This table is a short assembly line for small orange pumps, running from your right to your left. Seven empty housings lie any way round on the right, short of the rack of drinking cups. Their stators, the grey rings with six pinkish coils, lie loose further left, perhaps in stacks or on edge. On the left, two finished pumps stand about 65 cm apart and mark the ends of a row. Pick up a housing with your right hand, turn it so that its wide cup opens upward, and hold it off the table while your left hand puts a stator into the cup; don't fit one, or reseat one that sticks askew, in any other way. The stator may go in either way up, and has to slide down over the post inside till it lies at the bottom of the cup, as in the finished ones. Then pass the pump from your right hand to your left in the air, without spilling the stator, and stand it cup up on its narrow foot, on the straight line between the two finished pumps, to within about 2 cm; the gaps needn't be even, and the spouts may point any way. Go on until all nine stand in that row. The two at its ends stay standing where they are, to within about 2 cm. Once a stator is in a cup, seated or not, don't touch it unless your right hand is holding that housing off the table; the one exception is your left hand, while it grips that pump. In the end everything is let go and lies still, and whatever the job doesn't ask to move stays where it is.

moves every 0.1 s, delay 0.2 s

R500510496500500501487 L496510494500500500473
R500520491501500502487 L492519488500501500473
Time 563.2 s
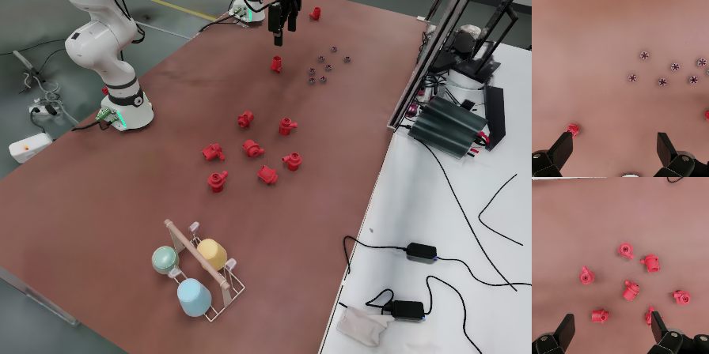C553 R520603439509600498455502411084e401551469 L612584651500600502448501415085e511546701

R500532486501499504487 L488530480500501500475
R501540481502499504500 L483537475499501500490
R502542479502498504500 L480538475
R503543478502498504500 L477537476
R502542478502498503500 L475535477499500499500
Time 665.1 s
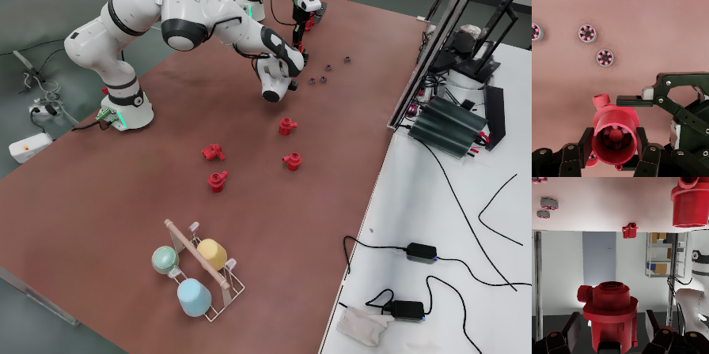C553 R546674562533498595406504533073e448595458 L545672561502600501467501405045e509560666

R476498456495501504500 L506500522
R469496457491501505511 L508501532
R464495458488501506511 L508503540
R461495458486501507511 L509504546
R466495468488500506500 L506503537
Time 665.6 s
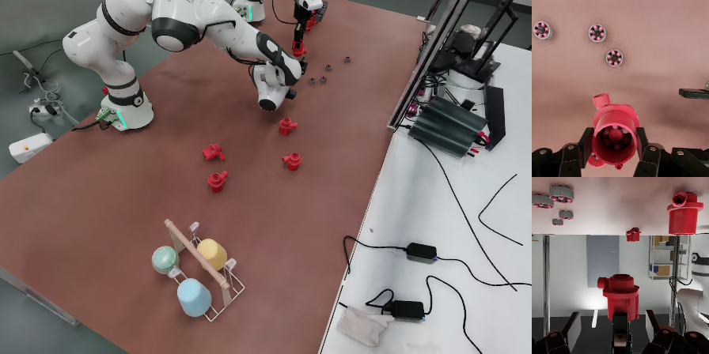C553 R543676548535501594406503535078e444591452 L547672566502600501469502405045e509558669

R465498468487501507500 L505503539
R464500467486501507500 L504504541499503501490
R462503462485502508500 L505506546499503502490
R467502467487502507500 L504504539498502502490
R467501464486503507500 L504504540498502502490
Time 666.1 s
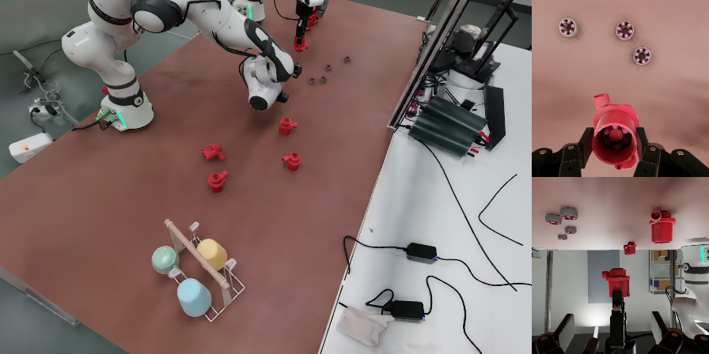C553 R534675536535513593406501535084e436579451 L550675580503600502469503405045e507553677

R466501463486503507500 L503504541498502502490
R464502460485503507500 L502505545498502502490
R468501466487503506500 L501504536498502502490
R467501464486503506500 L501503538497502502490
R466501462486503507500 L502503539497502502490
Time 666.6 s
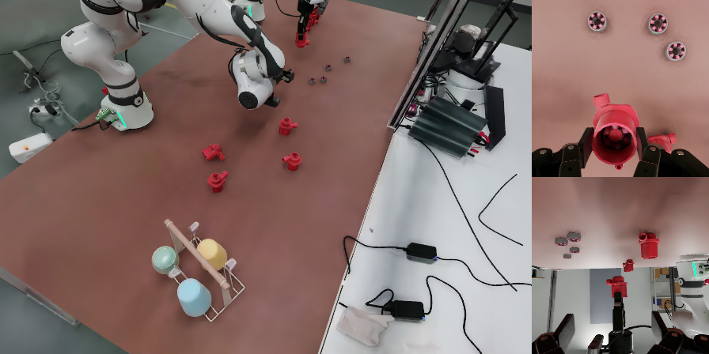C553 R526676524535526590407500536084e427569453 L553678596503600503469504405045e505549685

R464501458485503508500 L503504544497502502490
R469500464487503506500 L502502536497502502490
R469499463487504506500 L503502538497502502490
R467500462486504506500 L503502538497502502490
R465501458485504507500 L504503543497501502490
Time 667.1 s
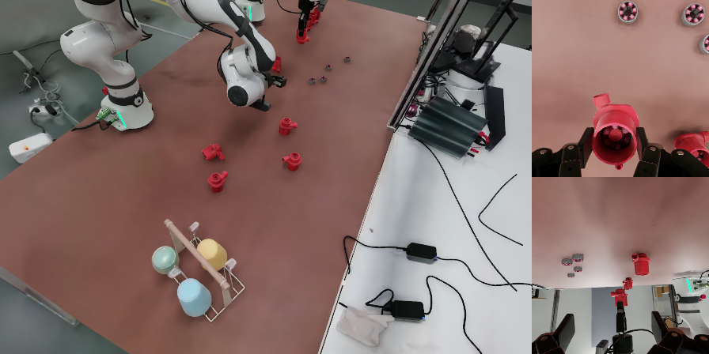C553 R518677512534538586407498537084e418562456 L556681610502600503469503405045e503547692

R469499464487504506500 L503502535497501502490
R469498463487504505500 L503502536497501502490
R468498461487504506500 L503502537497502501490
R465499457486505506500 L505503541497502501490
R471498464488505505500 L504501534497502501490
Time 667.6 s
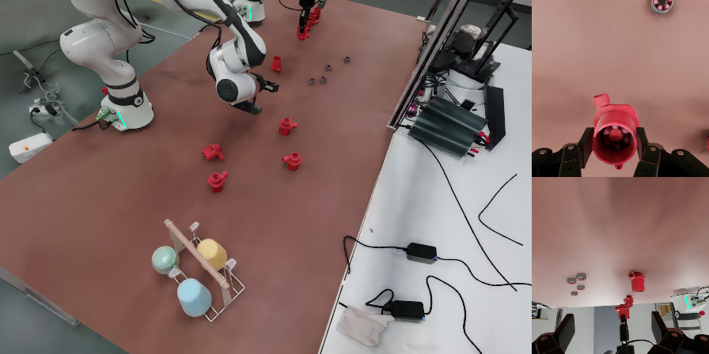C553 R509678500532550580408497539084e410556460 L558684625501600503469503405045e501545699

R470498463487505505500 L505501536497502501490
R468498462487504505500 L505501538497502501490
R466499458486505506500 L506502542497502500490
R471497465488505504500 L505500534497502500490
R470497464488505504500 L506500536497502500490
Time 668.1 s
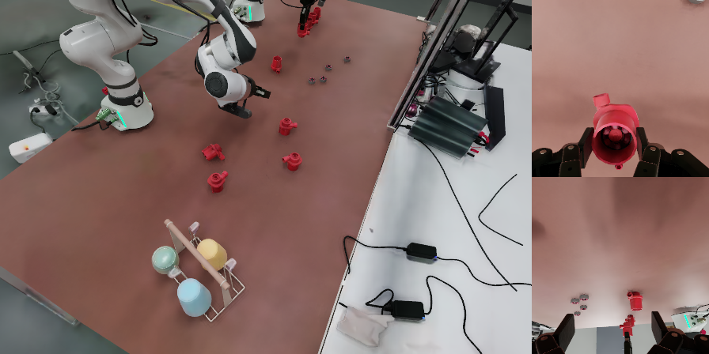C553 R501680487530562573409496541084e403553464 L560687640499600503469502405045e499544704

R469497463487504505500 L507501538497502500490
R466498458486505506500 L509502543498503499490
R472496465488505504500 L508501536498503499490
R471496464488505504500 L508502536498503499490
R469497462487505504500 L509504536498503499490
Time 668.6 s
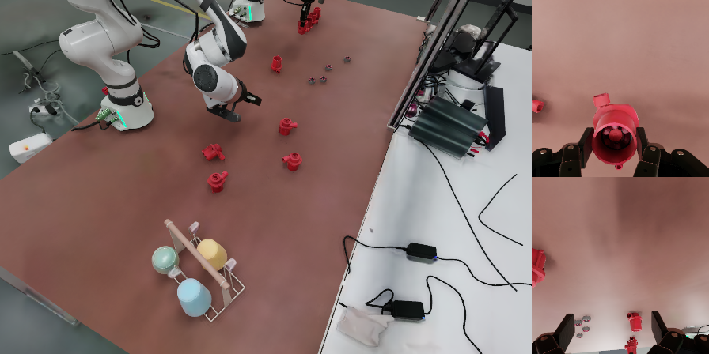C553 R492681475527572564410495544084e397550468 L562690654498600502470501405045e497544709

R466497457486505505500 L510507541498503498490
R472496466488505504500 L509505533498503498490
R472495465488505504500 L508507529499503498490
R470496464487505504500 L507510524499503499490
R467497459486505505500 L509514524499503499490
